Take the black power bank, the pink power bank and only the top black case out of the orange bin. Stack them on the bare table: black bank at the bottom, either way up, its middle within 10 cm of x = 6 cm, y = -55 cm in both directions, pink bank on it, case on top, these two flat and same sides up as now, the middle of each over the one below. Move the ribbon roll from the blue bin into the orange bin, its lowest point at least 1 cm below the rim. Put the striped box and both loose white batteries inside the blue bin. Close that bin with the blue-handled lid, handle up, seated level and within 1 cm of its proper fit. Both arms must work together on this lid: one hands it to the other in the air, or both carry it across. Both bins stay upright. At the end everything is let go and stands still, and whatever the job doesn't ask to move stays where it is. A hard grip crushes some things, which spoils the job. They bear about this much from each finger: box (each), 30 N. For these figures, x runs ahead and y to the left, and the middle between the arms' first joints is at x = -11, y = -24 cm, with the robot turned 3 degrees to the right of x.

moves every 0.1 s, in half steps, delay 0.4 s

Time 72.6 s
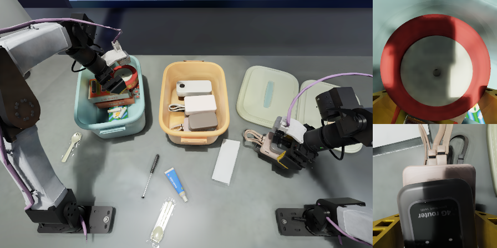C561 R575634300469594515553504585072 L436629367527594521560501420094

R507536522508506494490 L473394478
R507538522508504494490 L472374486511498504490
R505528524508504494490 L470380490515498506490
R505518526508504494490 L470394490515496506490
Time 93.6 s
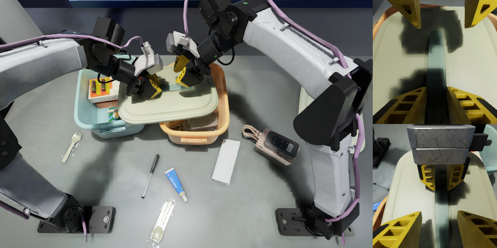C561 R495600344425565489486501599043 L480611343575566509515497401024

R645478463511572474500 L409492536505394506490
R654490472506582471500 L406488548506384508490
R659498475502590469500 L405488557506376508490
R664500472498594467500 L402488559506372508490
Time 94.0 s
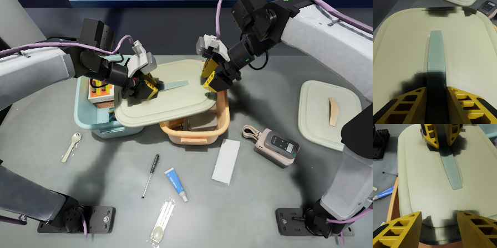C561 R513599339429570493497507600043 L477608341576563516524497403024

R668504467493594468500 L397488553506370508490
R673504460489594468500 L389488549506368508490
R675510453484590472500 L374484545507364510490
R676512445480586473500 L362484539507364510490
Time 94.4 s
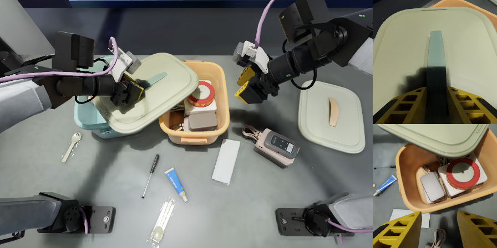C561 R538595327440578519534504594043 L464607340555566552571497430024

R655514446480570477500 L366496531507388510490
R633514447482556479500 L376508528508416511490
R596516458485538484500 L408524521507446512490
R568514467489526486500 L432536516505464514490
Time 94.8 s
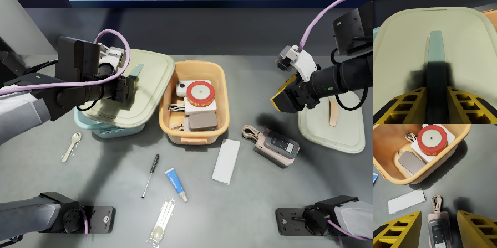C561 R559593321457583535566502575043 L455606344524568569595497470024

R542512479492516486500 L458530514505476514490
R528510487495510486500 L468514517506482515490
R524508492496508488500 L473498520510482513490
R524506495499508488500 L472496519508484514490
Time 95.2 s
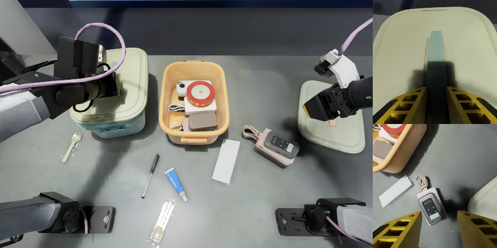C561 R579594314474588539586503551043 L440608346494568573599497511024

R522506496499508488500 L470498517508484514490
R522506496499508488500 L472500516506484515490
R520506497498506491500 L474498515505486514490
R515504496500506493500 L477496510506488511490
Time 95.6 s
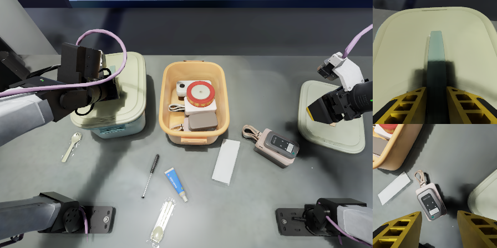C561 R581594312475589538587503549043 L439611346492568572599497514024

R509502498 L482492506504490509490
L488490504505494506490
L491494502
hold
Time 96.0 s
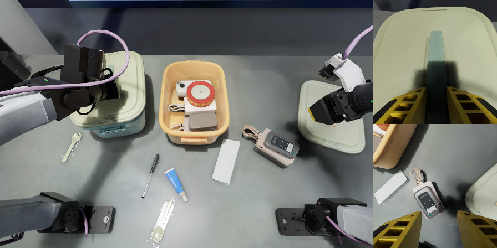C561 R583595312479590538588501547043 L437611347487567573599500517024

hold
hold
hold
L506510495
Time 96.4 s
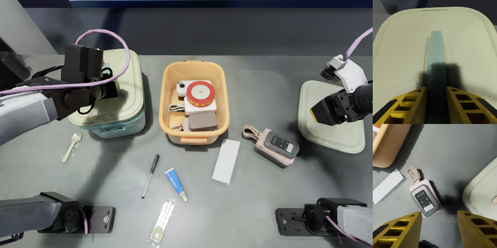C561 R584595312482591538589499546043 L435610348482565574598503521024

L511520492496504498490
L510528493
L508536491
L510538493
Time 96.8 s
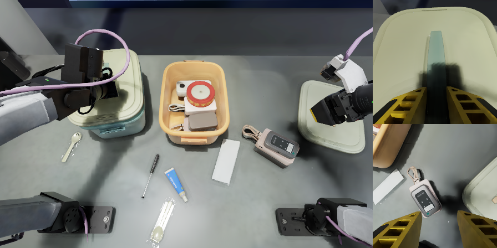C561 R584595312482591538589499545043 L435610348482565574598503521024

L509538496
L509528496
L508520497
L506516495
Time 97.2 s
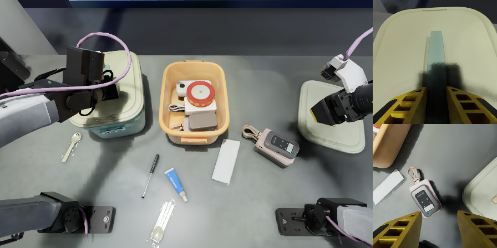C561 R584595312482591538589499545043 L435613347482565574598503521024

L506514495
L506514495
L506514495
L506514495
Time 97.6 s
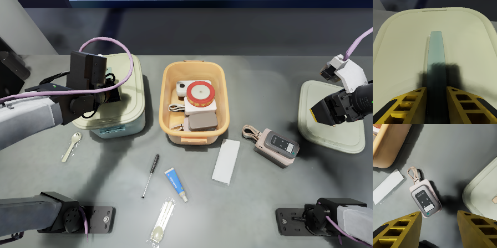C561 R584595312482591538589499545043 L435615347483565574598502521024

L506512495
L504510495
L504510495
L504510495
L504510495
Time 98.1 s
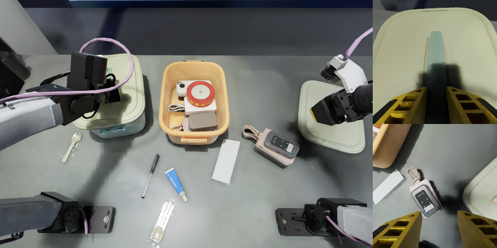C561 R584595312482591538589499545043 L435615347483565574598502521024

L502510496
L501510494
L501510494
L501510494
L501508494
L501508494
L499508496
L499508496
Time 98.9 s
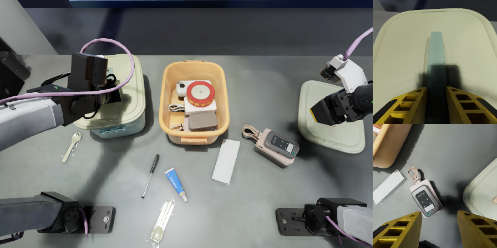C561 R584595312481591538589499545043 L436615348483565574598502520024

L499508496497500500521
L499508496497500500521
L499508496497500500519
L498506494
L498506494
L499506496
L500486493
L498464491
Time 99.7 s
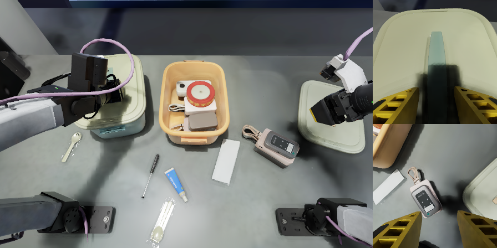C561 R584595312481590538589499545043 L436616348484565574598501520043

L499424476491500502500
L497384460489500498500
L495354444484498495500
L491340429483496490500
L489354416476494491500
L487376402467494492500
L485406414472494496500
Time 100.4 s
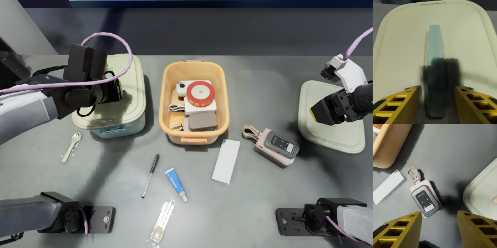C561 R584595312481591538589499545043 L437610343485572568598504518044

L483432430480494497500
L485466454488496501500
L488476477496496501500
L492472496506496501500
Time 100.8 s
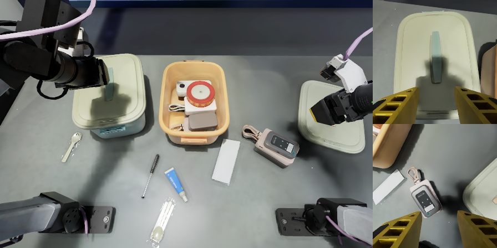C561 R584595312481591538589499545043 L438588334490580559598500517044

L493464508512496499500
L494460512516494498500
L494458515519494498500
L494464515517496500500
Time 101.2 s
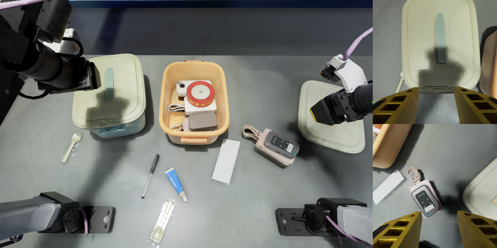C561 R584595312481590538589499545043 L437586326490587548598502517044

L493474510513496500500
L494480509511496502500
L495484506510498500500
L496490505507498500500
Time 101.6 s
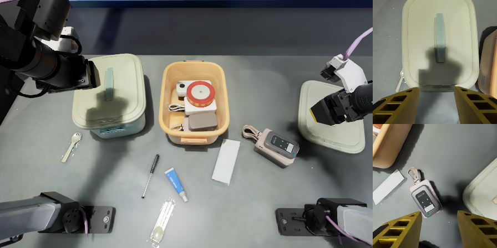C561 R584595312481590538589499545043 L437584325490587548598501518044

L500496503
hold
L500504500
L500506500
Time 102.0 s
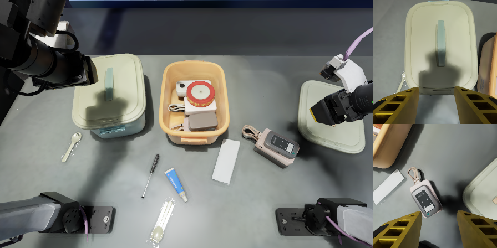C561 R584595312481590538589499545043 L436582326489585551598501519044

L500506500
L500506500
L500506500
L500506500
L500506500
L502506499
L502506499
L502506499
L500504500
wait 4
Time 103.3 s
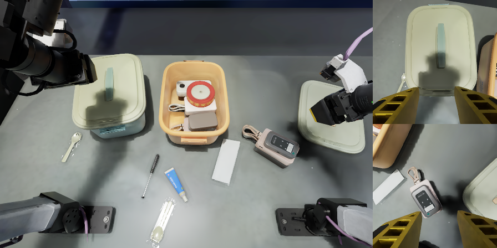C561 R584595312481590538589499545043 L436581327489584553598500520044

hold
hold
hold
hold
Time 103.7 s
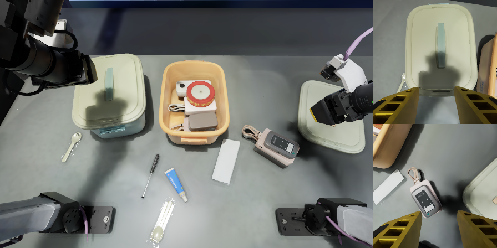C561 R584595312481590538589499545043 L436581327489584553598500520044

done
